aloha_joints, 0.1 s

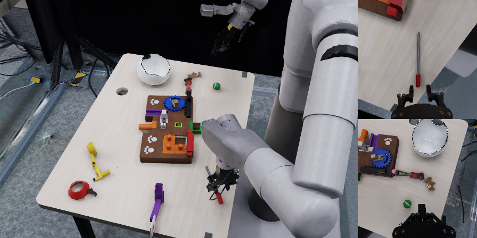R joints 49 87 -96 -124 83 19 -22, 309 -302 151, 47 17 -87, 34 -94 0, 0. L joints -9 66 57 -124 -42 68 0, 187 240 61, 2 -4 -100, -85 -53 1, 30. Camera 167 853 984, 17 -67 -72, -97 -24 0
[-0.154, 1.152, 1.003, -2.156, -0.731, 1.188, -0.004, 0.43, 0.849, 1.513, -1.669, -2.157, 1.442, 0.328, -0.387, 0.00]

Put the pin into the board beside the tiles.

[-0.377, 1.164, 1.237, -2.139, -0.863, 1.190, 0.092, 0.42, 0.849, 1.513, -1.669, -2.157, 1.442, 0.328, -0.387, 0.00]
